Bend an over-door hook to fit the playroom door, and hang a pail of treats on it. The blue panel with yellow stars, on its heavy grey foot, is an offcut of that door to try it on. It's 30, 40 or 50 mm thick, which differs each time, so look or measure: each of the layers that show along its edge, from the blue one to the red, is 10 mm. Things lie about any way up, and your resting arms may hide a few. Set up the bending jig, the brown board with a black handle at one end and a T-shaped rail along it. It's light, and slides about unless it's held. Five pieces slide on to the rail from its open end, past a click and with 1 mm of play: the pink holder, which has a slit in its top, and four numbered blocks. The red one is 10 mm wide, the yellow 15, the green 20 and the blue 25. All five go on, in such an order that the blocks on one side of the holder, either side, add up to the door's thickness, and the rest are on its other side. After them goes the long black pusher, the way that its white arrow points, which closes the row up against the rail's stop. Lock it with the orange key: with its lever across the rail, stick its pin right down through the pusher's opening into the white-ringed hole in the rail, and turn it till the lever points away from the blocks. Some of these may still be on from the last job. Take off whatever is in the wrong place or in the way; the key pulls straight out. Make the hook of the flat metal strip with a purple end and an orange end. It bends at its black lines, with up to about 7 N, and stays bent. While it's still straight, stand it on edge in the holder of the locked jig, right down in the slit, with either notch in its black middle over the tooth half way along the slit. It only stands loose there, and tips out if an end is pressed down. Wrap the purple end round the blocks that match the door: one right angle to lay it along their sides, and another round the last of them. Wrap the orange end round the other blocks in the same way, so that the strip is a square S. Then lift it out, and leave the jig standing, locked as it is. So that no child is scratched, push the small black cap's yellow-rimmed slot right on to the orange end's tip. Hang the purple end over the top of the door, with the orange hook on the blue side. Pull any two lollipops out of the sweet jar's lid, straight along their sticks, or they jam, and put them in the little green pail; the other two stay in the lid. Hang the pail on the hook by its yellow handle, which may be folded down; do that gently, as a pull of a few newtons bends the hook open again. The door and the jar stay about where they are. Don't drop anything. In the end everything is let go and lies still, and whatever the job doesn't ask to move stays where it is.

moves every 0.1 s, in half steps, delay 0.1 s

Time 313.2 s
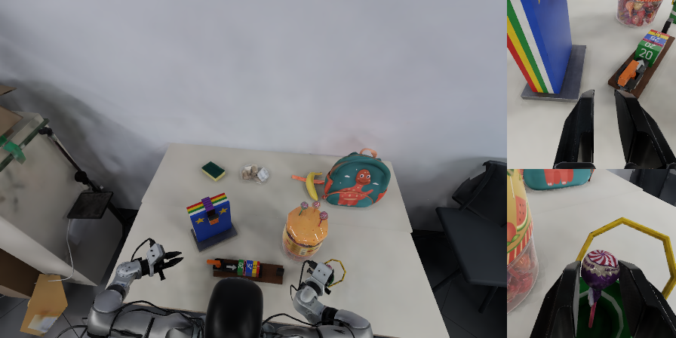C550 R573733334565532569574491434026e571693280 L441724342582536545550497413014e411679288

R498512498
R500506500500500500515e501510490
R500500500500500500515e501506490
R497494506502498500511
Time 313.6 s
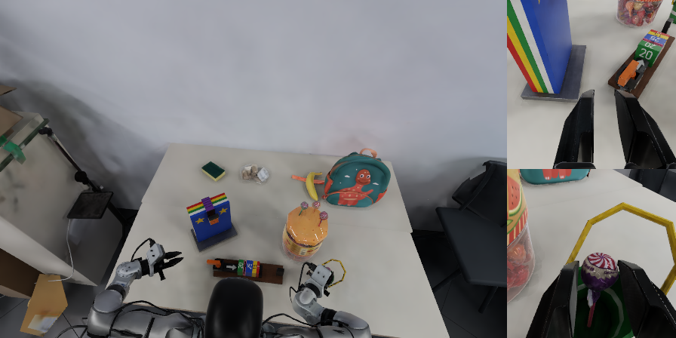C550 R573736333566533568574490433039e570696279 L441724342582536545550497413014e411679288

R495492508
R494496504
R496498502
R496498502
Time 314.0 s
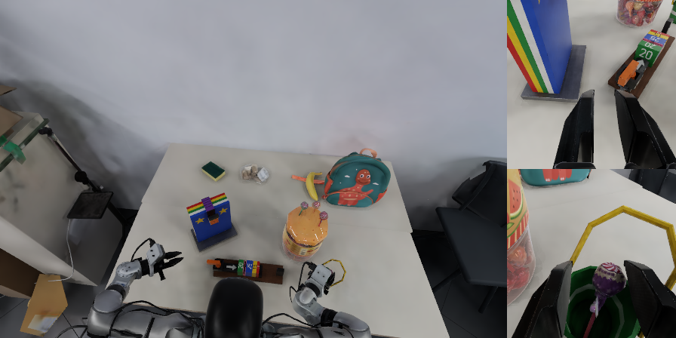C550 R573735333566531569574490433040e571696279 L441724342582536545550497413014e411679288

hold
hold
hold
hold
